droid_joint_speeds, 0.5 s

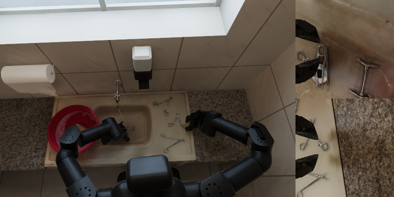R joints -85 -67 112 -110 144 -36 -34, 388 -282 53, 5 26 -96, -98 20 0, 38. L joints -66 36 -102 -90 -114 -55 -3, 378 140 -75, 7 -13 -99, 89 46 0, 42. Camera 70 -10 1346, 38 -2 -92, -8 -100 -1

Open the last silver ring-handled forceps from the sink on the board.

[0.00, 0.00, 0.00, 0.00, 0.00, 0.00, 0.00, 0.58, 0.02, -0.01, -0.01, 0.03, -0.02, 0.03, 0.01, 0.56]
